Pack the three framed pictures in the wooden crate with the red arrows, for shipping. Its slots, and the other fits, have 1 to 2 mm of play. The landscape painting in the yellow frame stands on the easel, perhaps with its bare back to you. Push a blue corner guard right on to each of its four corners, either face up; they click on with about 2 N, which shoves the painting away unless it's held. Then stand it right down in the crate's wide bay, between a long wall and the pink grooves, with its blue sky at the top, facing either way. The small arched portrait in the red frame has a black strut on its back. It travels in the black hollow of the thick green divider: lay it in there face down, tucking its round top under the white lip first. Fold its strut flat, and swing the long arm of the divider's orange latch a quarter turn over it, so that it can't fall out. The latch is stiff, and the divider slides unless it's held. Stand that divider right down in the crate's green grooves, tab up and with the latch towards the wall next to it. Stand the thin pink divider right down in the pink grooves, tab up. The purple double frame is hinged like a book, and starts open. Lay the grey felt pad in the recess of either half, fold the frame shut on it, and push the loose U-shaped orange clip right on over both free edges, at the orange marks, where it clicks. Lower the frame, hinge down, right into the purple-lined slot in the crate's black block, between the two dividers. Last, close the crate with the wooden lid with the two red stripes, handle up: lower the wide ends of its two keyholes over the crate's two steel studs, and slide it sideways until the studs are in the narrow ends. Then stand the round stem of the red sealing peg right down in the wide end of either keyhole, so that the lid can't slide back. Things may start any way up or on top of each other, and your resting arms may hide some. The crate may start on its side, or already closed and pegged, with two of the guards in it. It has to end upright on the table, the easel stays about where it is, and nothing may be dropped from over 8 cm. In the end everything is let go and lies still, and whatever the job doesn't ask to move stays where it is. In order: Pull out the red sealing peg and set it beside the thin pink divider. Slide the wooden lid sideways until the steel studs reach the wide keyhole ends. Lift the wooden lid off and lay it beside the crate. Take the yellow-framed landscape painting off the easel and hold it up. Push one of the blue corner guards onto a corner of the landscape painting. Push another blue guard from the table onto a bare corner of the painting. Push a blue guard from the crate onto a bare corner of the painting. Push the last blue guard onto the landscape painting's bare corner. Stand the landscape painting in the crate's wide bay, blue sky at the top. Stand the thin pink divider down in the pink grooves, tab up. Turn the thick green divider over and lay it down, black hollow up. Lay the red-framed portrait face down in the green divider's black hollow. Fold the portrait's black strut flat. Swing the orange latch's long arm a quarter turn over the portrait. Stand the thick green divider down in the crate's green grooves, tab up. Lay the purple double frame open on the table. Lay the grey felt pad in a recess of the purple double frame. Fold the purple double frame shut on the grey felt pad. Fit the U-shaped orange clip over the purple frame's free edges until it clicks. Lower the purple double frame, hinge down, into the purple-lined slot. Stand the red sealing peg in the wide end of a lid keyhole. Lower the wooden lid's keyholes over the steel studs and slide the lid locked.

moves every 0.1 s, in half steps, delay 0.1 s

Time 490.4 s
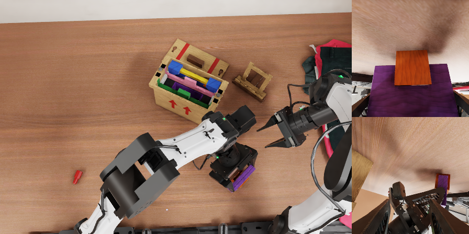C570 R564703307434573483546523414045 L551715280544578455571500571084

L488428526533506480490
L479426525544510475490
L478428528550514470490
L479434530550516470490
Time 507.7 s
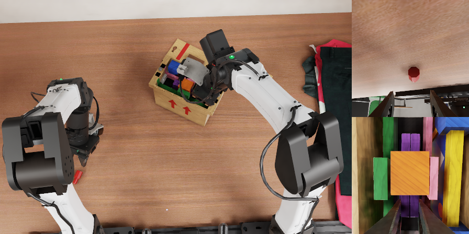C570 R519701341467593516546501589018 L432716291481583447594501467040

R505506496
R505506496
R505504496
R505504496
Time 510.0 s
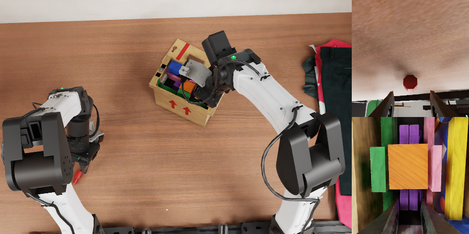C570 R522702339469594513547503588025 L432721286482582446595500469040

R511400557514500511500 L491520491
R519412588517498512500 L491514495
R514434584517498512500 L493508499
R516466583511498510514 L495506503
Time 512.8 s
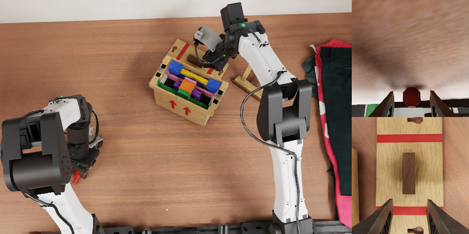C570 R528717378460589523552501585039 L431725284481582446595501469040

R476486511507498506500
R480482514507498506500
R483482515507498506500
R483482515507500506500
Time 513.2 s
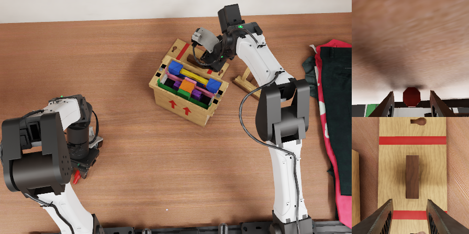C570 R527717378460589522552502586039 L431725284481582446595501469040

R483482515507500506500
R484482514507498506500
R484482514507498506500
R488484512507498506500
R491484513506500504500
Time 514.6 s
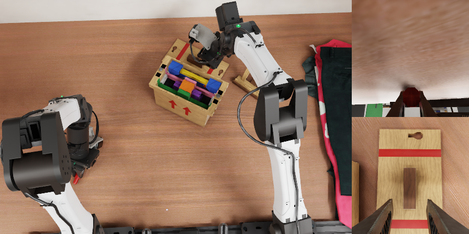C570 R524716381458587526552499586039 L431725284482582446595501469016

R487534506 L499500503503500501485
R491522504
R494516505
R493514508
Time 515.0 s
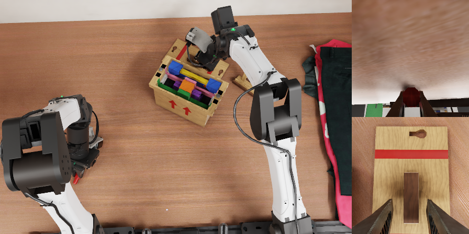C570 R522721382457587525551500586039 L431725284482582446595501469016

R493516508
R494520505
R495518504
R495516504
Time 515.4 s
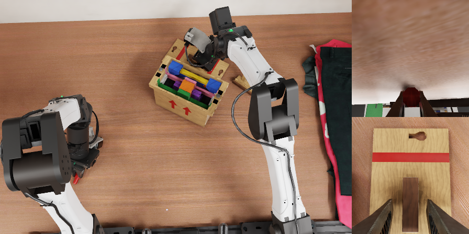C570 R521722382457587525551500586039 L431725284482582446595501469016

R498512505
R499508503
R501508502
R501506502
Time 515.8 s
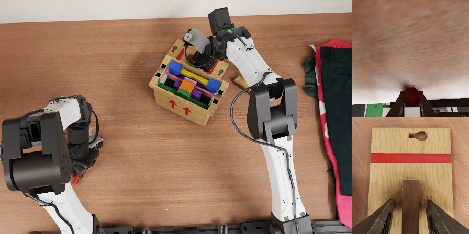C570 R520723383457587526551500586039 L431725284482582446595501469016

R500506500
R501506502
R501506502
R502506499
R502504499
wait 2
R502502499500500500461
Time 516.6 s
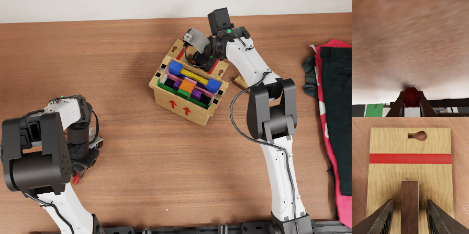C570 R520724383457587526551500586039 L431725284482582446595501469016

R502502499500500500462
R502502499499500498485
R504502498499500498484
R502502499500500500484
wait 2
R513486505502502499490 L503490516504502500490
R527468510504504500490 L506482532512504501490
R525454511504504500490 L507468534513504500490
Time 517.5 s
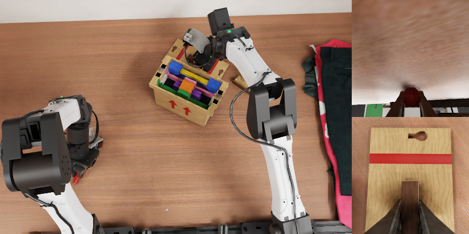C570 R520724383457587526552500586017 L431725284482582446595501469016

R519440509504504500490 L506454532513504499490
R525414515509508500490 L516436539517506494490
R528390522514510502490 L526428547523510487490
R535366532520516504490 L536436558529514482490
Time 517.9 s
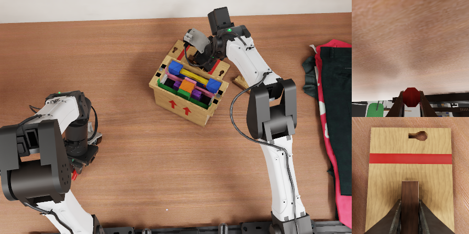C570 R521723382459588523552502585017 L431717287480586453594504467016

R542342542527522505490 L542448562529516478490
R535350543528518507490 L533468542518512481490
R535342541529518506490 L535470543517512479490
R526368532525514506490 L529476533514510483490
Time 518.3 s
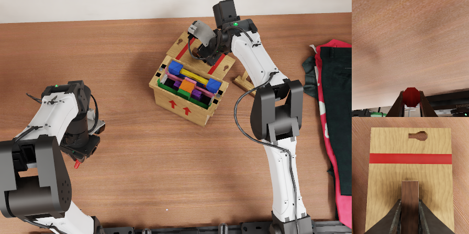C570 R524713385460586531558497581017 L435712293484592464593502463016

R530364528525518506490 L535468541520512482490
R537352527525520506490 L540462548524514480490
R533364524523518507490 L534468546520512482490
R538352524526520508490 L536466549522514481490
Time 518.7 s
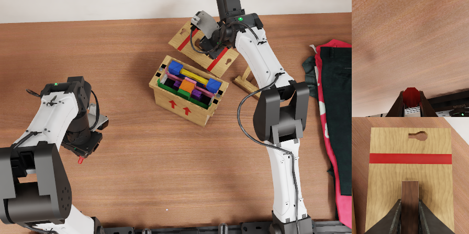C570 R526705387462585537563494577017 L439709297488595472591499459016

R532370521523516507490 L529474539517512483490
R538358511525520506490 L541464550524516480490
R544346504525524506490 L548454561532520474490
R540362501522520505490 L542458553527516478490
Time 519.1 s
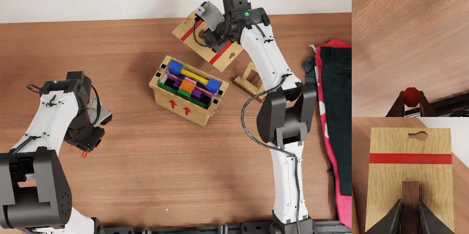C570 R529695389465582544569491572017 L442706302493598481589497454016

R538384500518518505490 L536464540520514482490
R528394489516516506490 L539466541519514480490
R519388480516516506490 L543460551525516477490
R513366472519516507490 L549450559530518475490
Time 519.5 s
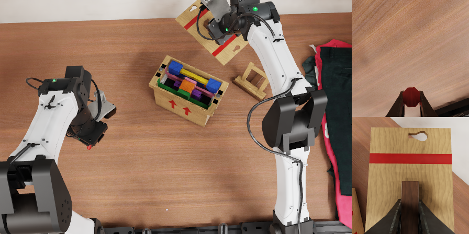C570 R531686389466580550573489568017 L445704306498599488587496450016

R510372478520512506490 L542456547524516480490
R505376463517508508490 L543456546524518480490
R498390444511506506490 L545456550527518478490
R492394431509504505490 L550448556530520475490
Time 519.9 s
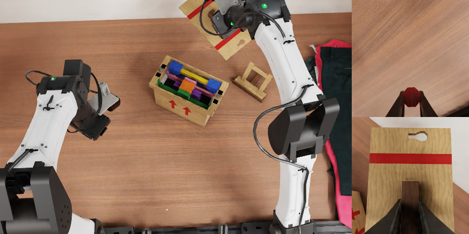C570 R532674386468576556577486563017 L449701311505600499584495445016

R480410419506498504490 L553446553530520475490
R473428413503490503490 L556450549529522473490
R466446408501486502490 L556454545528522474490
R476458429501488502490 L545458534521518479490
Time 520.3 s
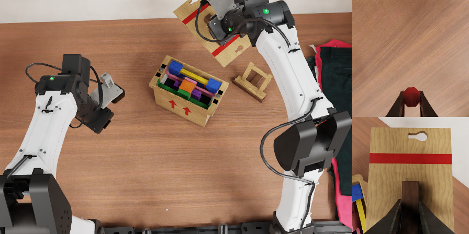C570 R527667374466577554575487565018 L455696318516598512579495439016

R474472430498484501490 L547458535523518478490
R473482427496480500490 L548454542527520477490
R465490415493476499490 L553450544528522476490
R472478434498478501490 L546458532521518479490
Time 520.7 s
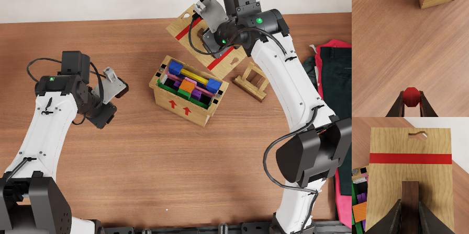C570 R523670365464581547570490570017 L459694323523595520576495435016

R472482436499478503490 L548462533519518480490
R475492432496476502490 L548466537520518477490
R470504421493474499490 L552468542521520475490
R472496436496476502490 L546474532517518479490
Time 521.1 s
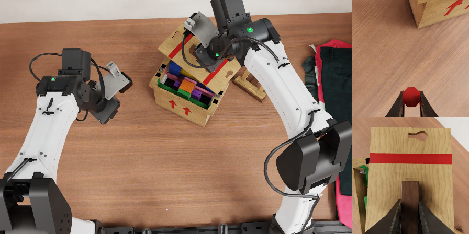C570 R518675356462585537563494577018 L463692328530591527572497431016

R476502438495476503490 L548472533517520479490
R479510439495476503490 L552470536519522478490
R474520435495474503490 L556466540521522475490
R478502448497478503490 L547474531515520480490
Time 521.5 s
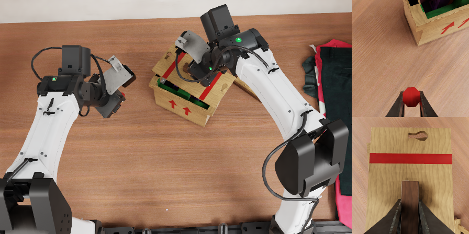C570 R514685346461589524554501584018 L468688334540584536567500426016

R480484472505484506490 L551470538520522476490
R485474487510488508490 L556464549525522473490
R490474487510492508490 L550466541522520477490
R493472485508492507490 L547472531516520477490
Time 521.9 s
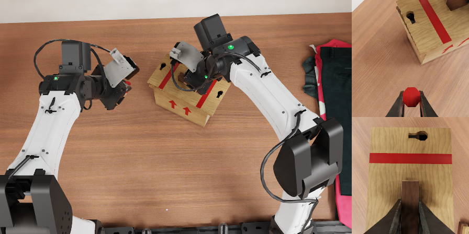C570 R512687345460589522550501587018 L472685339548577543564503423016

R497470484507494506490 L546474532516520477490
R497470484504494505490 L543476531515518480490
R497470484504494505490 L540478525513518481490
R495468485504494505490 L535480519510516484490
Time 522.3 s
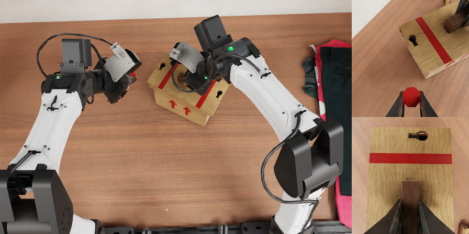C570 R512687345459588523550501587018 L475682345555568548561507421016

R496470486504494505490 L532484516507514486490
R498476492504496505490 L530488517508514488490
R500488496 L528488518508514488490
L530488517508514488490
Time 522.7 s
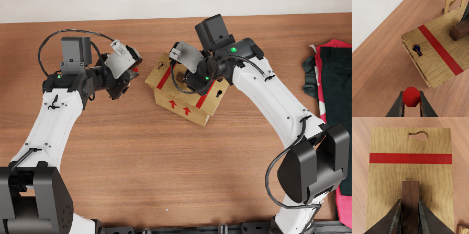C570 R511683343456587524547500588018 L477680347559563550559509419016

R503504501 L528488518508514488490
R503504501 L526490512504512489490
R503504501 L523492507500510491490
R501504502 L522492505501510493490
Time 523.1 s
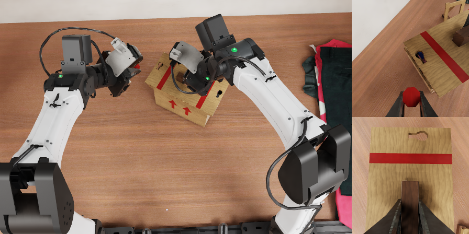C570 R511683343456587523547500588018 L478679349562560551557510419016

R501504502 L520492506501510493490
R501504502 L520492506501510493490
R501504502 L520492506501510493490
R501504502 L516490506502508495490
R501504502 L511490504503506497490
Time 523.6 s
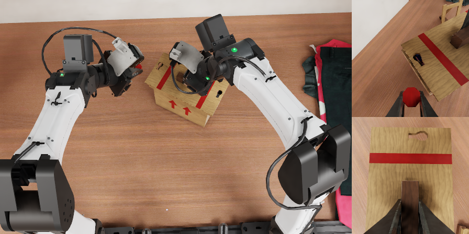C570 R511683343456587523547500588018 L480679349564559549556509417016

R501504502 L505492502
hold
hold
hold
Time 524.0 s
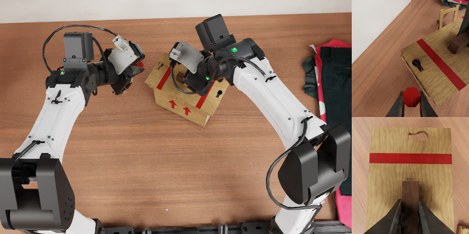C570 R511683343456587523547500588018 L481678350566557549554508416016

hold
hold
R499508503
R499512503502498499490
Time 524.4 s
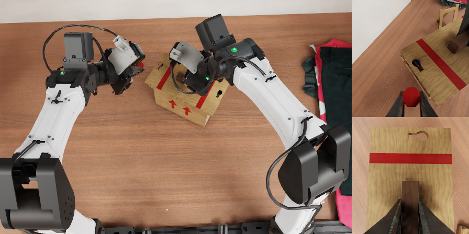C570 R511683343456587523547500588018 L481678350566557549554509416016

R499518503
R499520503
R499516503
R499514503
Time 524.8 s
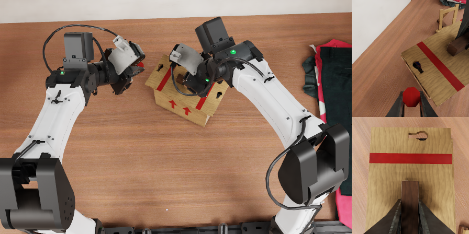C570 R511686343456587523547500588018 L481678350566557548554509416016

R499512503
R499508503
R499504503
R500502504
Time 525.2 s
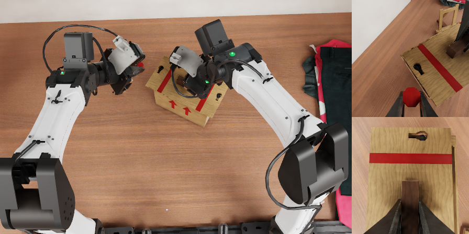C570 R511687342456587523547500588018 L481678350566557548554509416016

R498500505
R498500505
hold
hold
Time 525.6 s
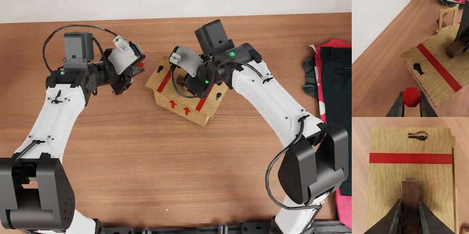C570 R511687343456587523546500589018 L481678350566557548554509416016

hold
hold
R498506501
R498510501
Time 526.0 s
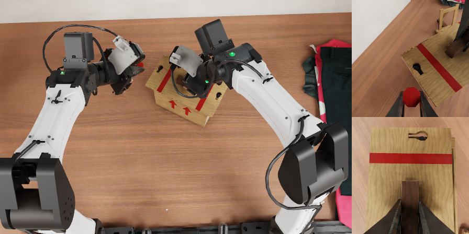C570 R511687343456587524546499589018 L481678350566557548554509416016

R500514500
R501516497
R501518497
R501520497
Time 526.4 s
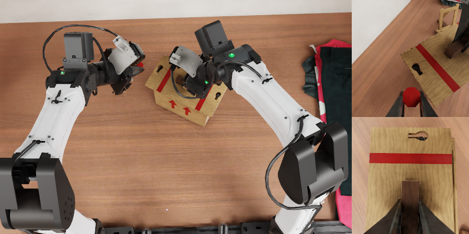C570 R511688343456586524546499589018 L481678350566557549554509416016

R501522497
R501522497498502501490
R501516497
R501510497
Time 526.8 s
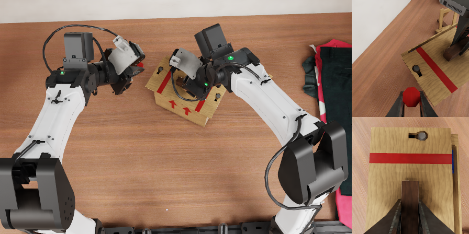C570 R511690343456586525546498589018 L481678350566557549554509416016

R501510497
R501510497
R500510496
R500510496
R500508496
R501508497
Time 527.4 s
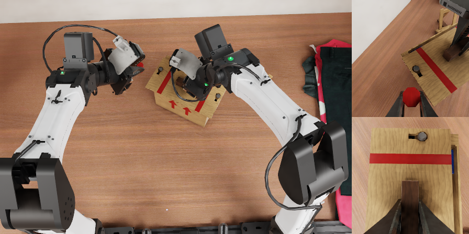C570 R511691343456586525546498589018 L481678350566557549554509416016

R501508497
R501508497
R501508497
R501508497
R500508496
R506510508497502499514
R513514518495506498507
R511510524497504499500
R513500527
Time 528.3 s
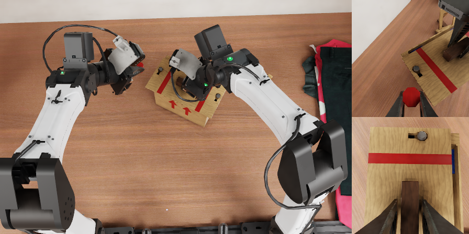C570 R510691343455586524546499589026 L481678350566557549554509416016

R515498533
R519498535
R520498535
R522496534
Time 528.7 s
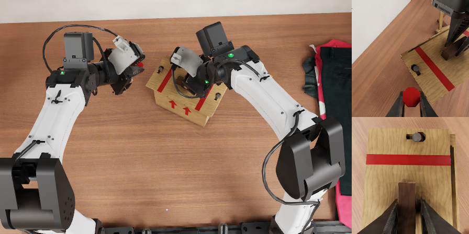C570 R511692345454586523546500589024 L481678350566557549554509416016

R521496530503504497500
R516496526505504496500
R514494520506502495500
R512492516506500495500
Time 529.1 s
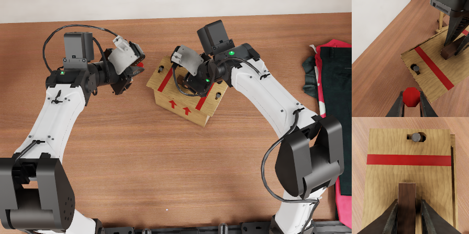C570 R511692346454586522545501589024 L481678350566557549554509416016

R512492516506502495500
R512492516505502496500
R512492516505502496500
R512492516505502496500
R512492516505502496500
R512492516505502496500
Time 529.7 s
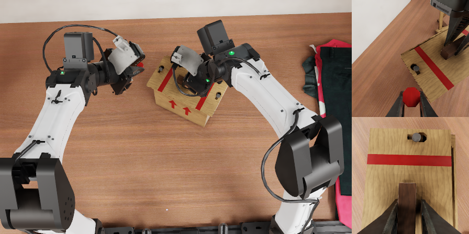C570 R511692346454586522545501589024 L481678350566557549554509416016

R512492516505504496500
R509492515
R504496509
hold
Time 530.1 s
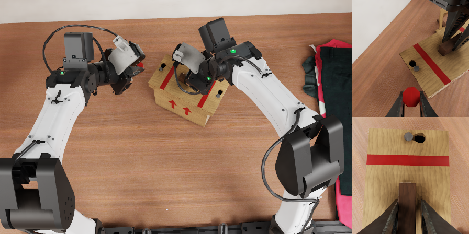C570 R512691348456586524546498589024 L481678350566557549554509416016

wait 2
R499484503503500503500
R500470500506502504500
R499462498506502504508 L500472513507498501490
R500454496506502504508 L499446527516498501490
R498452492504502505505 L498434534521498502490
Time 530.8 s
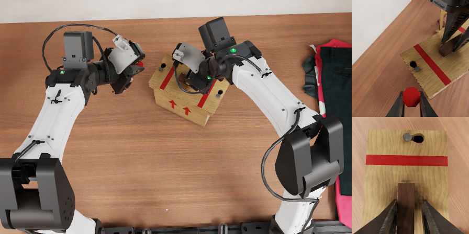C570 R513690348456586525546497589031 L481675352566556551554512417016

R506450480505500511500 L518442540515498500490
R513446472508498516500 L538454549510500498490
R513450470505498515500 L534476535
R514460467507496521500 L534518526494498496490
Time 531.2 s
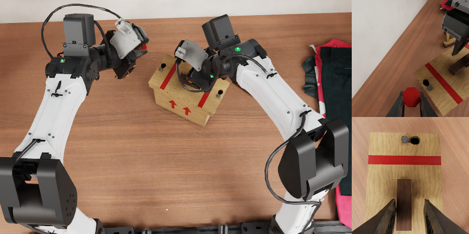C570 R515685348455585528548496588032 L486666358567552554553518417016

R514474467509494524500 L536546521485496496490
R515484460505494526500 L546556523482496495490
R510482460505492524500 L540550519483496497490
R506480460505492524500 L523540511488496497490
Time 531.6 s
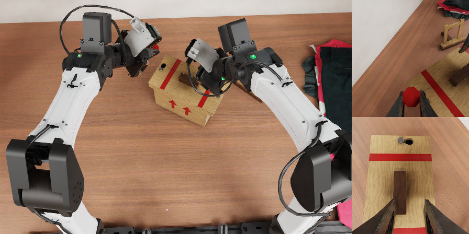C570 R518684347449579533549495587032 L492673360568555549553511416016

R504482461506492523500 L510530508492494497490
R505484463505492524500 L506528504495496498490
R503484463503492521500 L505534497491498500490
R501486464502492519500 L506542493489498501490
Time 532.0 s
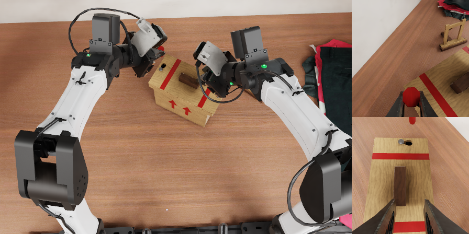C570 R521683346442573536549496587032 L495676362568555548554508416016

R497484464503492516500 L503544492489498501490
R497486464503492516500 L503542492491498500490
R500486471504492518500 L500538491491498500490
R504486476506492522500 L499536489492498502490
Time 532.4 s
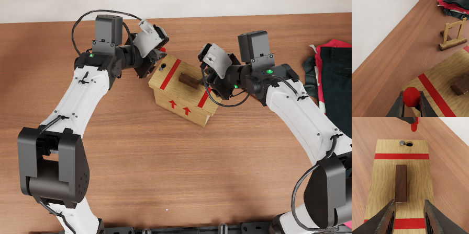C570 R522682345437568538549496587032 L496679362568556548554506416016

R502488475505492520500 L499532489492498502490
R495488469500490515500 L498530490492498502490
R489488467499490512500 L498530490494498501490
R490486469501492511500 L498528490494500501490
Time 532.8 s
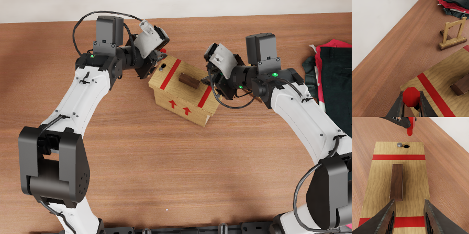C570 R524683346434564539549497587032 L496680361568556547554505416016

R491488471500492509500 L497524493494500501490
R494488472501494506500 L498512496
R494488478501494506500 L498508496
R495494485 L499506498
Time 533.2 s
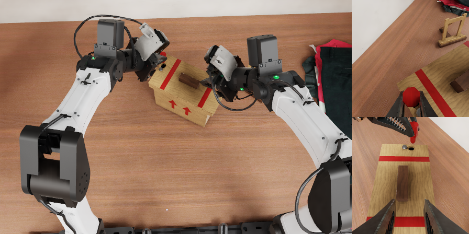C570 R523681344432562538547498588032 L496682361568557546554504416016

R496500491
R498504496
hold
hold
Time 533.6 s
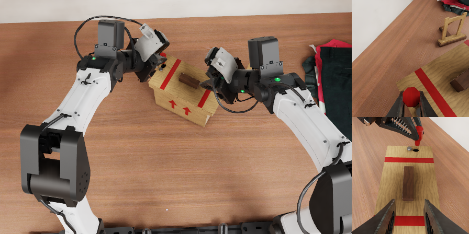C570 R523681342430561537546499589032 L496683360568558546554503416016

hold
L500506500
L500512500498500501490
L500516500
L500516500496500500490
L500516500
L501514502497500499490
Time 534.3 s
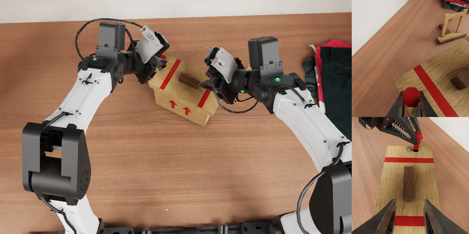C570 R523681342430561537546499589032 L496686360567559544554501416016

L501516502496500500490
L501516502
L501512502
L501510502498500501490
